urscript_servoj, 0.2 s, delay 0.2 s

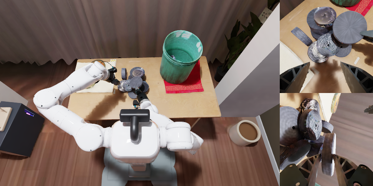R joints -87 -60 42 -118 -92 25 34, 440 4 147, 91 33 -27, 13 38 91, 23. L joints -18 -32 27 -103 -86 48 -12, 472 153 201, 30 -36 -88, -77 -63 0, 58. Camera -191 -34 1238, 47 1 -88, 0 -100 -2
servoj([-1.5106, -1.0497, 0.7282, -2.0674, -1.5997, 0.4423, 0.5847]) # right
rq_move(182) # right
servoj([-0.3133, -0.5584, 0.4653, -1.8013, -1.5047, 0.8438, -0.2092]) # left
rq_move(73) # left

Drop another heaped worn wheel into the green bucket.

servoj([-1.4916, -0.8715, 0.9132, -2.2759, -1.4267, 0.3683, 0.6140]) # right
rq_move(255) # right
rq_move(70) # left
